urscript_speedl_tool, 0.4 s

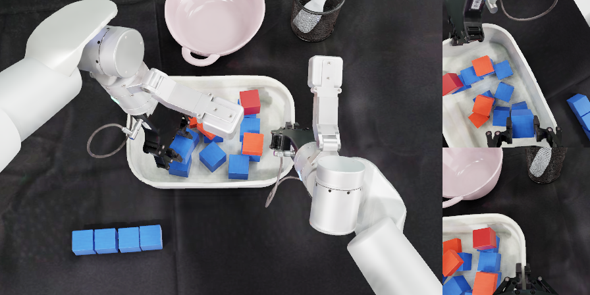R 111 1046 421, -12 76 64, 99 14 2, 4. L -63 999 379, 32 94 -13, -38 1 -92, 29. Camera 1110, 0 94 35, 100 0 0

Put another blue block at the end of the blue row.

speedl(in_tool([0.000, 0.000, 0.000, 0.00, 0.00, 0.00]), a=5) # right
rq_move(255) # right
speedl(in_tool([0.012, 0.033, 0.007, 0.04, 0.00, -0.10]), a=5) # left
rq_move(255) # left
